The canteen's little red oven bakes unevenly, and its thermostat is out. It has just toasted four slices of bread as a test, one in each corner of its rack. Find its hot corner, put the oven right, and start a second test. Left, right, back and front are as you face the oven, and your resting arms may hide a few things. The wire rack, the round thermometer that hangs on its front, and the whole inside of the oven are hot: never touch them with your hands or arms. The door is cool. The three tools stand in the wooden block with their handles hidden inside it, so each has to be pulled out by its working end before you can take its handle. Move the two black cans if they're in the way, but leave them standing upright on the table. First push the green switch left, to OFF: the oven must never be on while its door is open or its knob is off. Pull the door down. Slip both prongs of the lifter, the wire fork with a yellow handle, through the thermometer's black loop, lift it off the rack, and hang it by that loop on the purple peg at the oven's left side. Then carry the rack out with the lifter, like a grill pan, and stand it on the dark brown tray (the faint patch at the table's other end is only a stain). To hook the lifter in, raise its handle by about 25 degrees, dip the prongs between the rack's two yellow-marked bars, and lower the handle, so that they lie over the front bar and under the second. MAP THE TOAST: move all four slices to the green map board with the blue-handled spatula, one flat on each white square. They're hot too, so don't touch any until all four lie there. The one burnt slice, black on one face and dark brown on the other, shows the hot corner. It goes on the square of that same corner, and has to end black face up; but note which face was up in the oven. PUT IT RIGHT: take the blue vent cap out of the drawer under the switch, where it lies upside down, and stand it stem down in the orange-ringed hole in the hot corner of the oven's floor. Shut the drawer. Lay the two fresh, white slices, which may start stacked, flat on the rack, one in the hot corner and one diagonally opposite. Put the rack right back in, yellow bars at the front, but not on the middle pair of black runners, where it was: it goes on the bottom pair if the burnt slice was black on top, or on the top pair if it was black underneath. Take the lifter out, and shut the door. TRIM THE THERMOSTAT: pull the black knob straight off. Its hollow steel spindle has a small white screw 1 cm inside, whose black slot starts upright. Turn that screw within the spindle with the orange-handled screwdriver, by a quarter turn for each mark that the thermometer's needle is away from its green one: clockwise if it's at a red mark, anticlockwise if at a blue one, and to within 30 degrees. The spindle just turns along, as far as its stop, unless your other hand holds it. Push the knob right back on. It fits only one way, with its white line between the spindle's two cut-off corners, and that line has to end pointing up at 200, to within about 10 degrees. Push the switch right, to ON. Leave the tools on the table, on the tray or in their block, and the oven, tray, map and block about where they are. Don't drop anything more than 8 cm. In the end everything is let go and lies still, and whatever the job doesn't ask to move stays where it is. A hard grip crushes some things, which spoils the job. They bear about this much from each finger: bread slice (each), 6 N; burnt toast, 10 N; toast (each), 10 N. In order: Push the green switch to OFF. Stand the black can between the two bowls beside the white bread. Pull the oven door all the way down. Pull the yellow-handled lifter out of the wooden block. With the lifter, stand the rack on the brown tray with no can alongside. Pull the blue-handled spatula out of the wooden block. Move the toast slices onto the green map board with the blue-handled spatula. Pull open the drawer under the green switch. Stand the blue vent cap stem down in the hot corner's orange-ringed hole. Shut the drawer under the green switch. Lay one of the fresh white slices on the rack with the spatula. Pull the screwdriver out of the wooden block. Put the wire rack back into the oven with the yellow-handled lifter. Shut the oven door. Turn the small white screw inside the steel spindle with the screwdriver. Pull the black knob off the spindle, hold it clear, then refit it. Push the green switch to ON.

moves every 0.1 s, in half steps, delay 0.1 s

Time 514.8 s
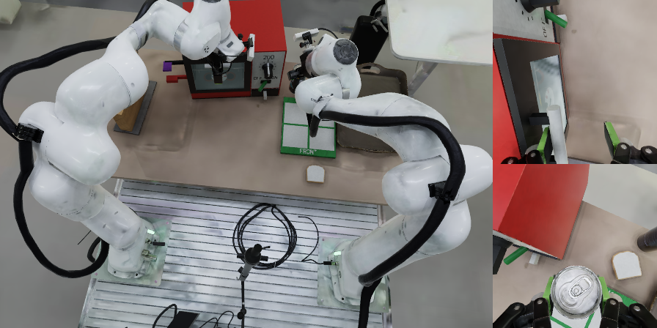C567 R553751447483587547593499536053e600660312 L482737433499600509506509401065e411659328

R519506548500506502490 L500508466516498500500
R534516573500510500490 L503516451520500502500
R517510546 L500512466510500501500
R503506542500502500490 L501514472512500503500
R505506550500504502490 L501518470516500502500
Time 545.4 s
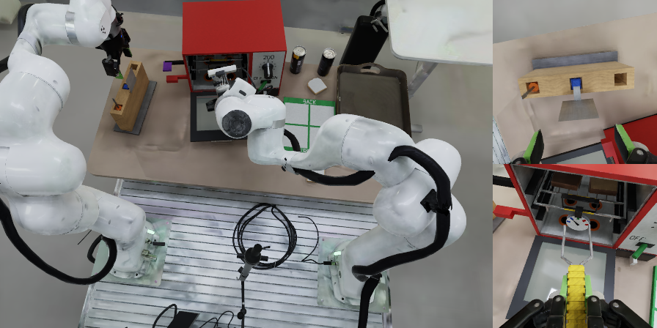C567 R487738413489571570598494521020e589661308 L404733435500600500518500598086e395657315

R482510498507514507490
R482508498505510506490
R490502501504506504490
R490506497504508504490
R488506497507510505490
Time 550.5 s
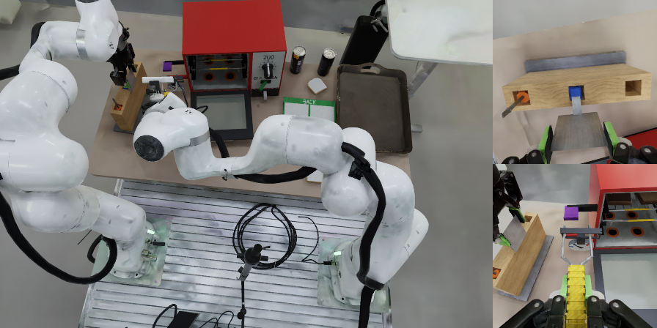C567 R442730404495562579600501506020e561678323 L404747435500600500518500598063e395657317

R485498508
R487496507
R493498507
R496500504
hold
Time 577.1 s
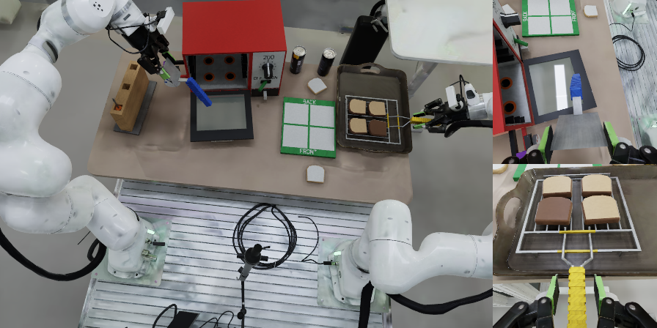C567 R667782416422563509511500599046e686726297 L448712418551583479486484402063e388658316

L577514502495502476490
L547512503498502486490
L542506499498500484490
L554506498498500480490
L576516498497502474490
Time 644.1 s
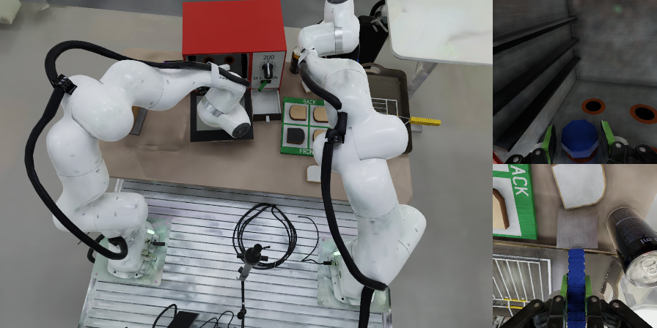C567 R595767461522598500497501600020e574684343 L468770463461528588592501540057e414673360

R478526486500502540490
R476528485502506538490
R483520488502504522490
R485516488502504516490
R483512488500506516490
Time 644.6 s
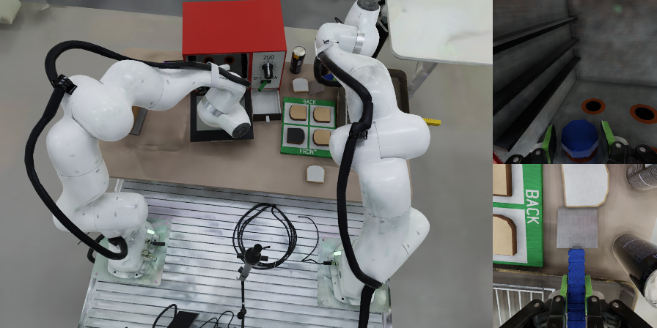C567 R591772458496600500501500600020e582679342 L468770463461528588592501540057e414673360

R486516485500506518490
R491510489502504516490
R489508491501504510490
R489508493501504508490
R491508493501504510490
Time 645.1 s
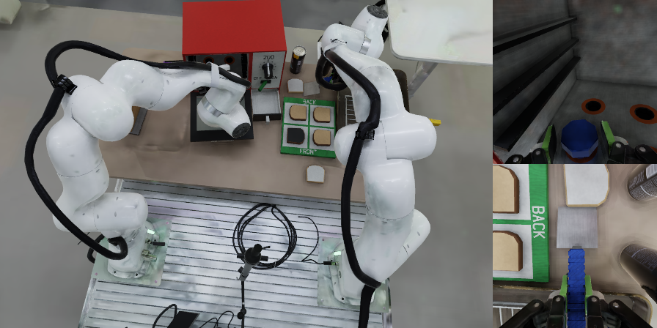C567 R588775456484599500506500600020e585678341 L468771463461528588592501540057e414673360

R491508491501504512490
R493506491501504510490
R493504495503502506490
R496502498
hold
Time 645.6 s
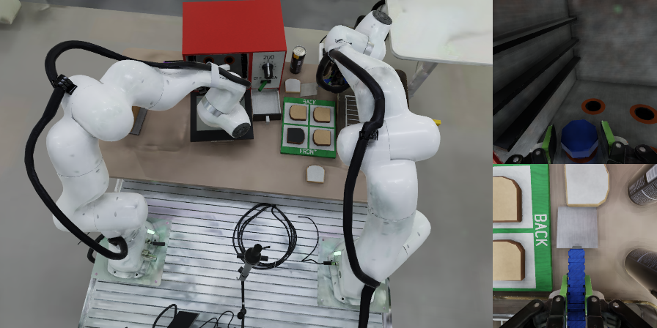C567 R587777454478598502509500600020e586677340 L468770463461528588592501540057e414673360

hold
hold
hold
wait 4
R504506502498504504490 L506498483
R508512501499508506490 L513496468
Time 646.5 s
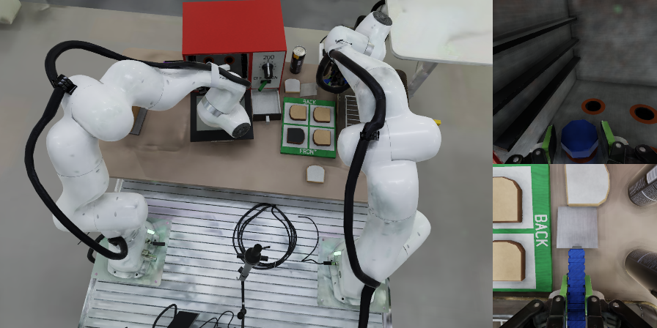C567 R587777454477597502509500600020e586676340 L469771463462528588592501540057e415672359

R512518503499512508490 L515490456
R510518503501512508490 L513486454
R489516505501508508490 L514484448
R468512505501502508490 L518480440
R453508507501500506490 L516478444
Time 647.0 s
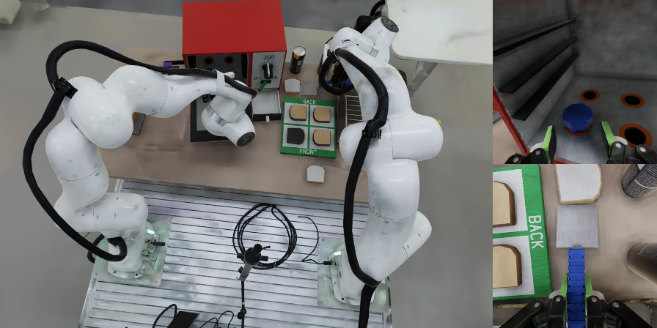C567 R586780454470595504517501599020e587677341 L474768451462528588592501539057e417670355

R455508509501500506490 L511482455
R461508508501500506490 L502494478
R463508508501500506490 L497498492
R463508508503500506490 L496498498
R461508508501502506490 L496500498
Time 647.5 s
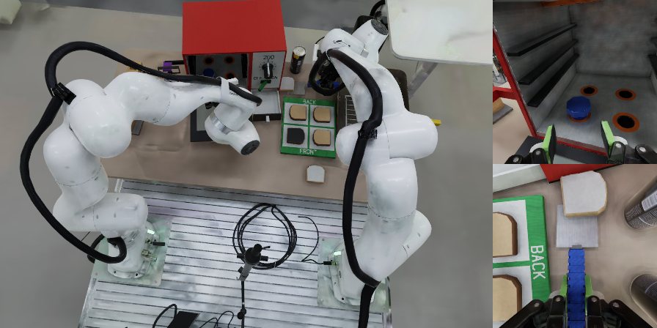C567 R575782456465593505516501599020e585678341 L475766445462528588592501540057e418667350

R464508506501502506490
R466506506501500506490
R488498503503500512490
R508490499504500520490
R525478487505500526490
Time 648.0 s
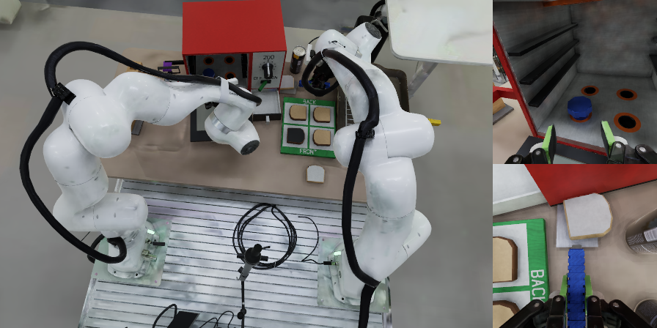C567 R570782456457590507517500599020e586677341 L475766445461528588592501540057e418667350

R526468477503500526490
R527458469502500516490
R532456462501500506490
R530458462
R543476469e533478472
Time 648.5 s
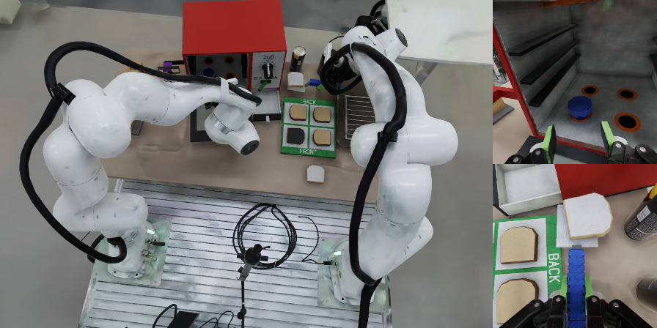C567 R578772449446584509517500599020e594672336 L475766445461528588592501540057e418667350

R562496479500498498490e529490491
R567504487
R561496485
R561494483498496498490
R563496483
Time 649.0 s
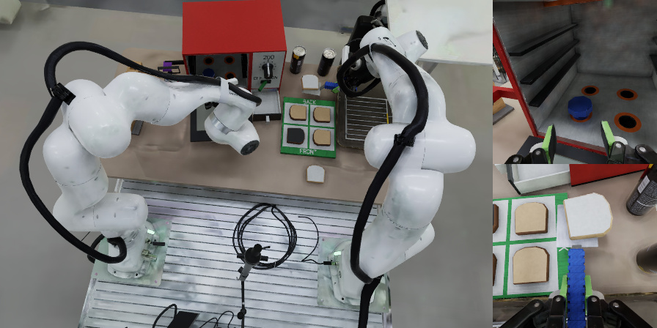C567 R593771444447584508516500599020e600669332 L475766445461528588592501540057e418667350

R565496483
R563494485500498498490
R561496483
R563494483500496498490
R564496481
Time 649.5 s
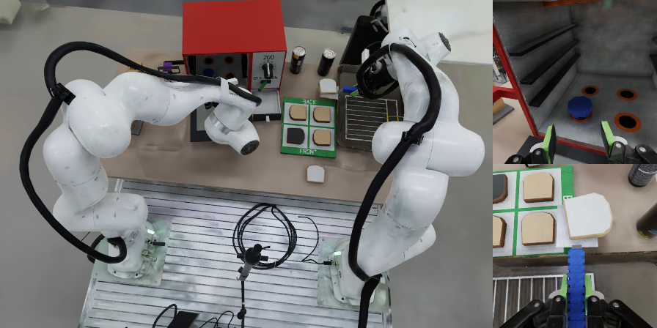C567 R610770440448585507514500599020e604668332 L475766445461528588592501540057e418667350

R561496483498496498490
R563496483
R565498485498496498490
R563500483
R557498484500498498490e520502502
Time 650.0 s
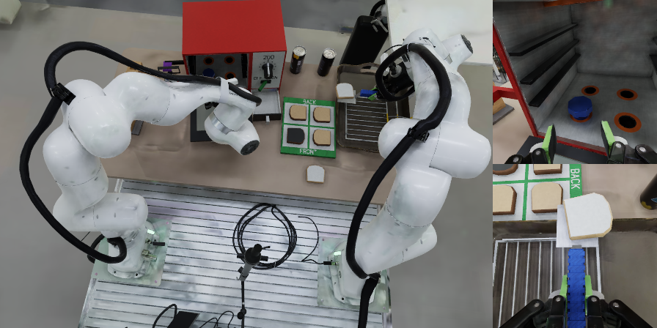C567 R626769435449586505511501599020e608669333 L475766445461528588592501540057e418667350

R549498487e518500500
R543498487500498498490
R535500488
R523500493
R522502496498498498490
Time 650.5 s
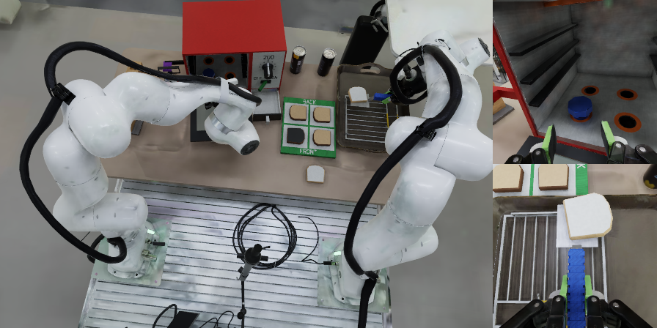C567 R636769432450586505510500599020e611669333 L475766445461528588592501540057e418667350

R519500494
R519500494
R516500496
R516500496
R516500496
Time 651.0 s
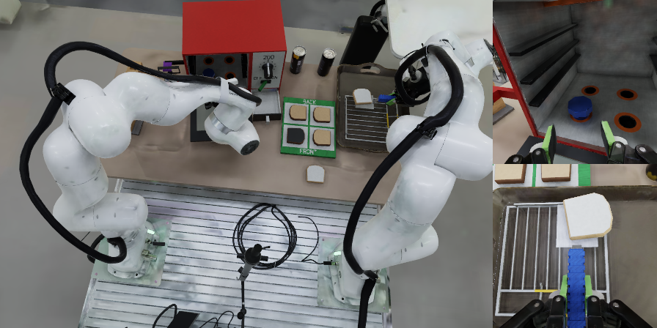C567 R640769431450587505510500600020e612669334 L475766445461528588592501540057e418667350

R516500496
R510500497
R504500500
hold
hold
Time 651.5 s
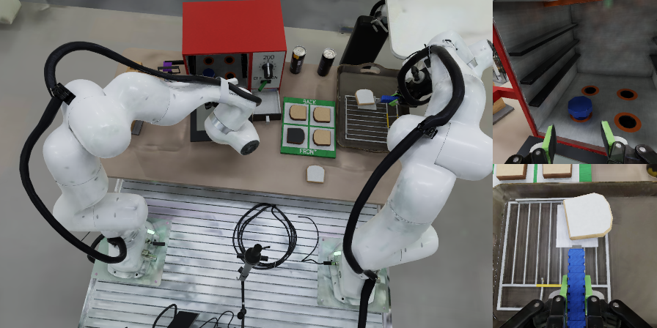C567 R641769430450587505510500600020e612669333 L475766445461528588592501540057e418666348

hold
R498502496497500492490 L515496476495504492460
R493504491496502486490 L531494452489508487460
R485504488498506480490 L540486439482510486460
R486502483498506482490 L540488441481508488460
R488504481498506482490 L542492447481508488467
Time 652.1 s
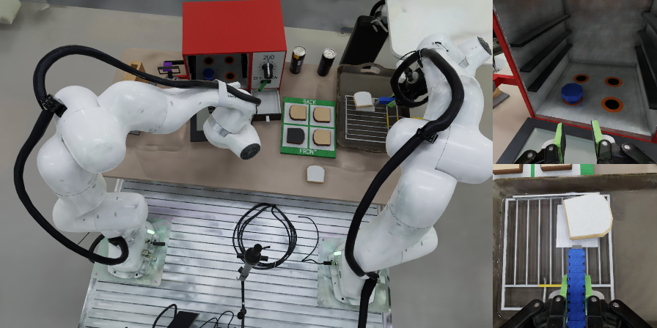C567 R639770428461592504512501599020e610667330 L483764434470541586594496534024e418663339

R495502490499504488490 L525496467489506493477
R491504491499504488490 L527494469487506495486
R493504487498506484490 L540498463479508496500
R486504483498506480490 L555488454475510495500
R483496488498502478490 L555488454479508496500
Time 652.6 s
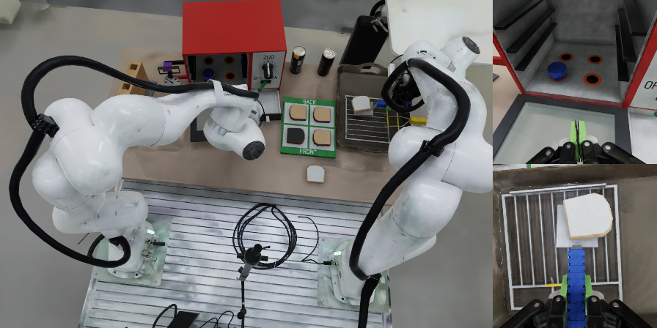C567 R637771425474597503516501599020e609664323 L494762424479555581596496528000e418660328

R491488495498500478490 L556500458477508496500
R494484501498502478490 L560504461475508497500
R496490498499502488490 L536502480484504498500
R518496496499500494490 L538508482486502500500
R538498494 L551518474482502500500
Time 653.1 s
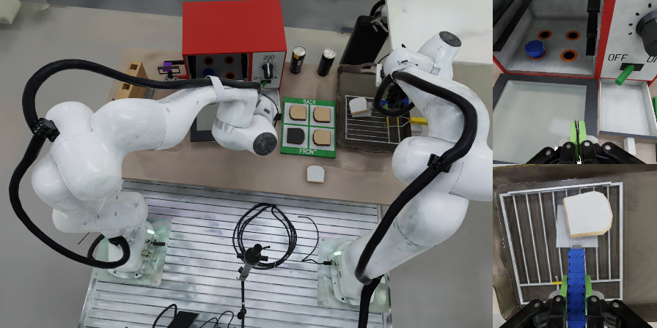C567 R636769425488599501517501599020e609662317 L505763415484568572597498523000e419661329

R547496493500500496490 L569522468478502500500
R526498495 L539510486488500501500
R524498495 L535520486490498499500e517518542
R532498495498500498490 L542530483490496497500e525526548
R546496493 L560546475486496498500
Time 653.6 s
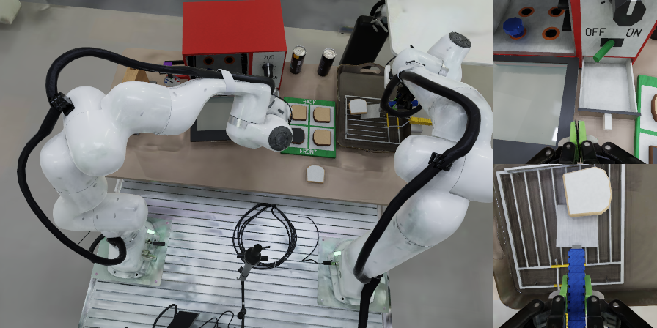C567 R645768423490599501517501599020e610662318 L518768408486578561597500523000e422665343

R528498497 L537530492492496499500
R513482494501498506490 L527534505496496498500
R511466491504498516490 L525548505496496498500
R519456488504498520490 L534570500494496499500
R491470469504494522490 L519552530504498500500
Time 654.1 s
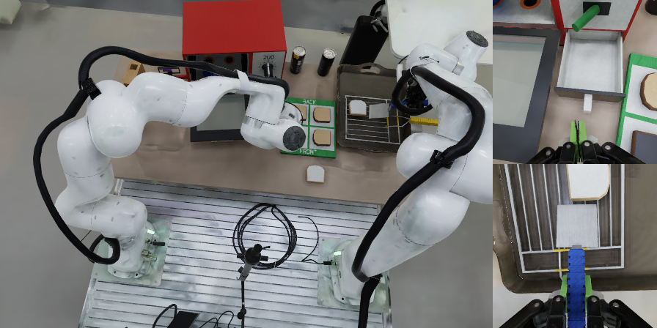C567 R652762421482598502516501599020e613662316 L526781407484582555596501526000e428673354

R455488457504490522490 L504522554514500502500
R447496460504490520490 L497512549514500502500
R459494456504492516490 L501512544512498503500
R457496452504492514490 L500508554515498504500e523514504
R450498449504490514490 L498502559517500504500e522512502
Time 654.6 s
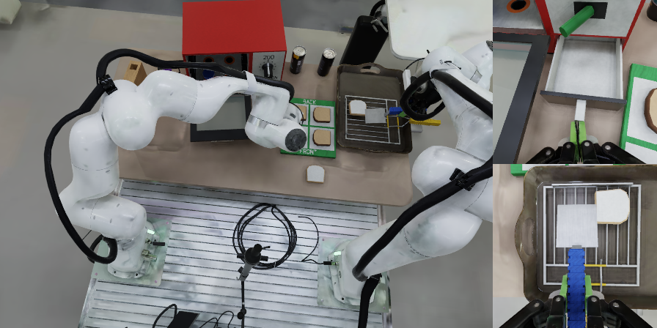C567 R641760410466594502507500600020e618660304 L526784419482575563596500527000e432679360

R456498447505492510490 L500502554517500504500
R458500446503492508490 L500504554519500504500
R454502447503492506490 L500504556517500504500
R458502446503492506490 L503506542512500503500
R458506446502492504490 L502502532508500503500
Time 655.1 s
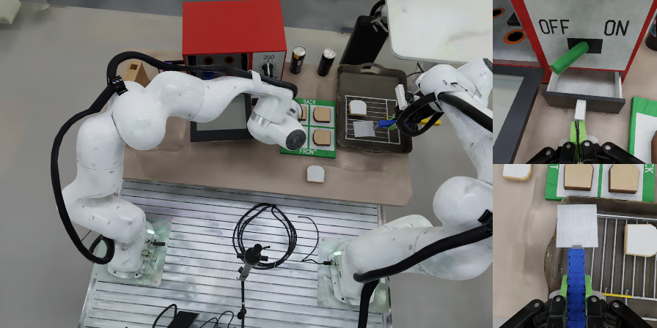C567 R629760396459591501499498600020e623660287 L525785431480566573596500527000e436682361

R458508446502494504490 L499500528508500503500
R460512446502494502490 L501502526506500501500
R462516444502492500490 L501502526506500501500
R462516446500492500490 L501502526506500501500
R466526449500492498490 L501504524506500501500
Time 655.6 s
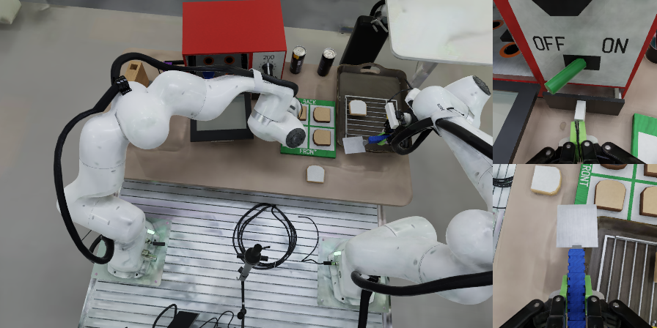C567 R619763382457590499491497600020e626662273 L525785438479561576596500527000e437684363

R472536451497492494490 L501502524506500501500
R473540455499492494490 L500502522
R483536472499494494490 L502488498498500500500
R496530486497496494490 L502478480494500499500
R501528494497496494490 L503472472492500499500
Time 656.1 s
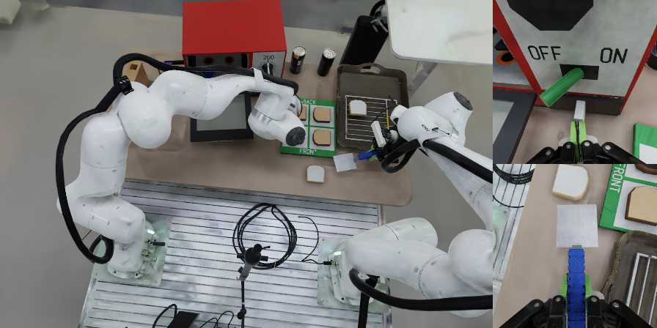C567 R614771373460592494485499599020e626664267 L525783439479561576596500527000e437684363

R500520498 L498484480
R500508498 L498494486496500498500e498488486
L498494486
L500486486496500498500
L500490486
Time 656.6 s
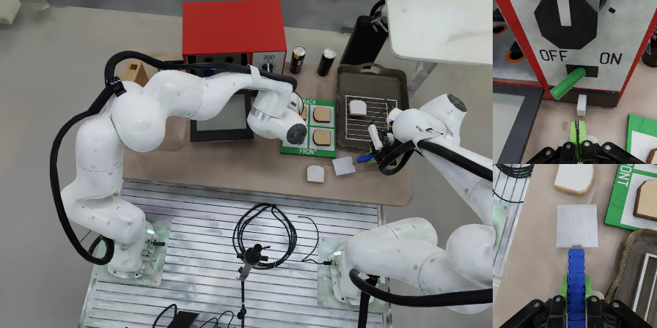C567 R614774372462592493483501599020e626663269 L526779434480564574596499527000e436680360

L499496490496500500500
L499494490496500500500
L499492488
L499494492498500498500
L498500496
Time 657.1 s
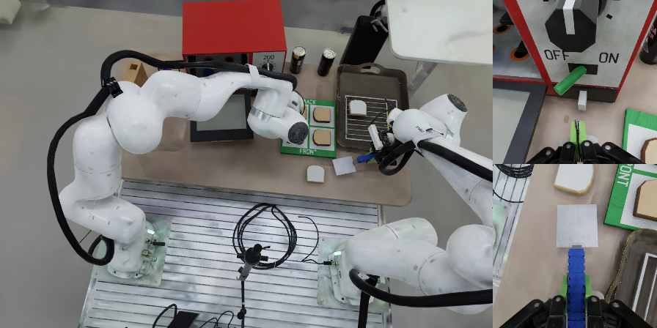C567 R614774372462592493483500599020e626663269 L526776431480567572596500527000e435678358

hold
hold
hold
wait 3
L495494476494506501500
L489486451490510499500
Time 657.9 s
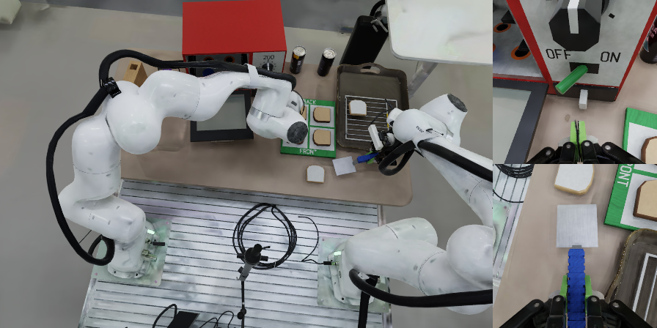C567 R614774372462592493483500599020e626663269 L526776430481568571597500526000e433676356

L484478431485512496500
L486478429485512494500
L490486429483512492500
L496488430481510494500
L504488427479508494500
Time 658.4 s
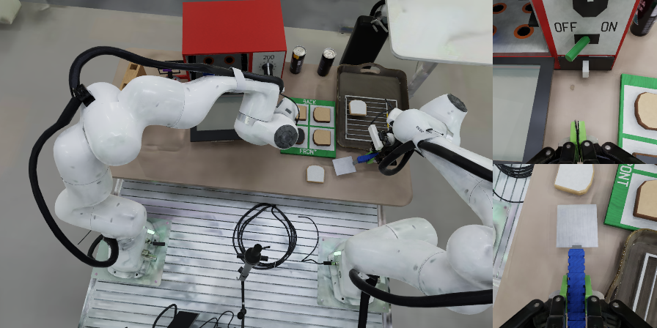C567 R614774372462592493483500599020e626663269 L524772412492578562599498516000e426668346

L512492428477506494500
L516496430477504494500
L523500433475504495500e500492480
L529502432475504497500
L533502436476502499500
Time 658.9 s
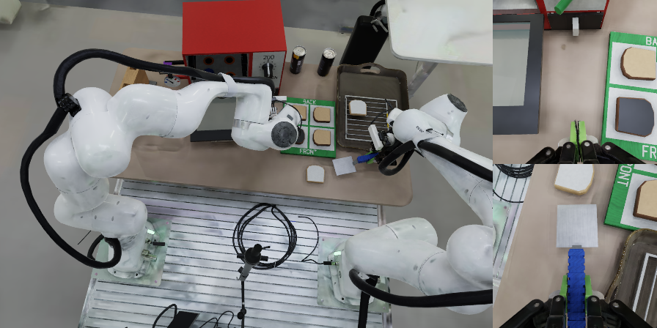C567 R614774372462592493483500599020e626663269 L529771394499589545599495512000e424665340

L537504438476500499500
L542508439476498499500
L542510443476498501500
L544508443476500503500
L548508444476500503500
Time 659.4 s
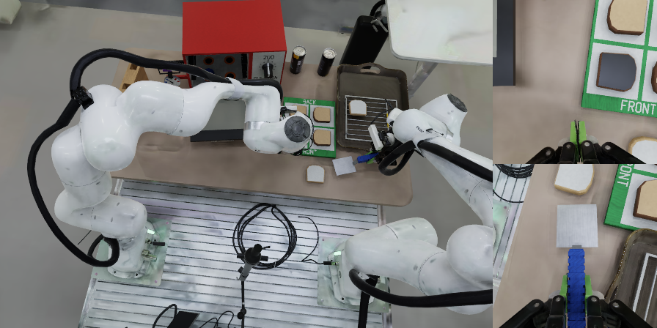C567 R614774372462592493483500599020e626663269 L539773378499597525599498514000e428668346

L547510449476498503500
L541510455478498502500e535528522
L534506464484498502500e532522513
L527504473488500501500
L520502478490500501500
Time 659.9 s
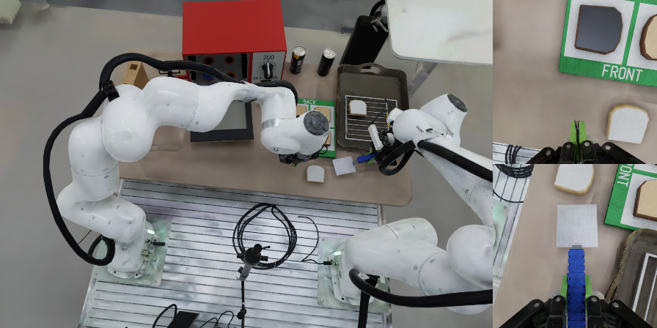C567 R614774372462592493483500599020e626663269 L549775366497600509599501515000e435675352

L518504484490498501500
L515504486494500501500
L515502486494500503500
L511502489
L511502493494498501500
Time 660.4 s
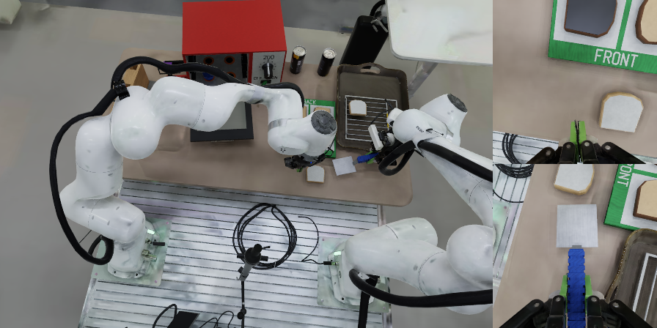C567 R614774372462592493483500599020e626663269 L552777363496600502599503516000e438678355

L511502489
L511502489494500501500
L509502493
L504500500
hold
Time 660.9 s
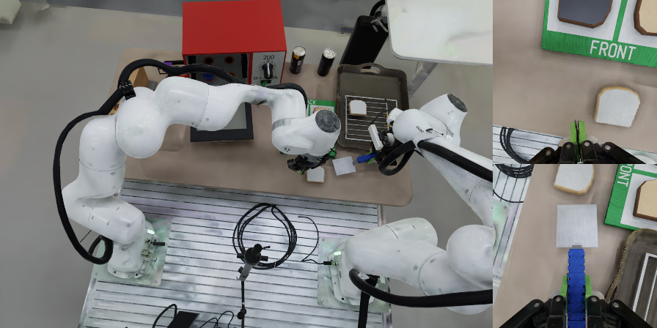C567 R614774372462592493483500599020e626663269 L554777361496600499599504516000e440680356

hold
hold
L504518500501500494500
L510538501503498490500
L510554503503498488500
L510550503503498488500
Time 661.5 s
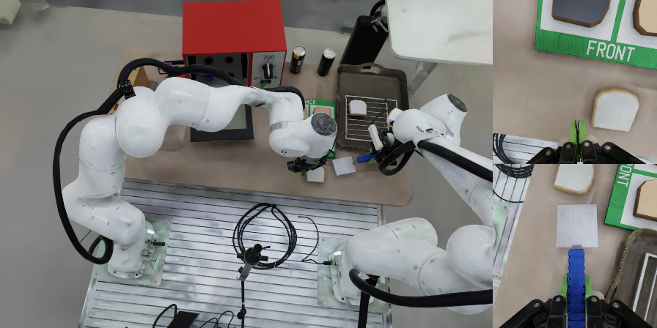C567 R614774372462592493483500599020e626663269 L555783361501600500599499517000e440680357

R492512501500498498490 L510534503501498492500
R484526502 L506524501
R478536504500498496490 L506518503
R481534508500498496490 L508520503
R485524506 L506514501
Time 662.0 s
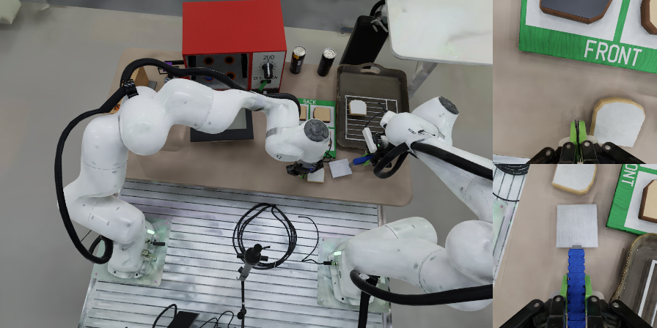C567 R610780373465593493481501598020e625662272 L557790362505600501598495518000e441682358

R488520501 L504506502
R473512495
R455506493
R441502492
R443502492500502502490
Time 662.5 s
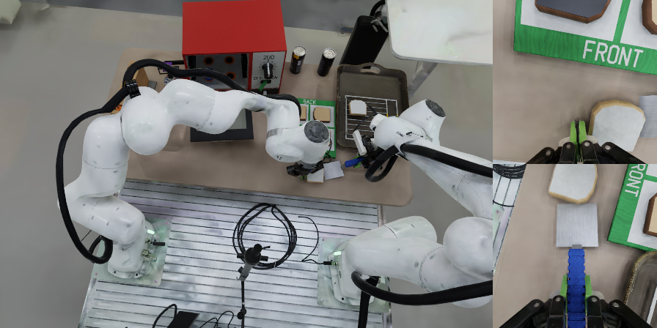C567 R602783371465593492481501598020e625662273 L557791362505600501598495518000e441683359

R447504492498502504490
R447504492499500506490
R451504493499500506490
R457504493499500506490
R484496498498500514490
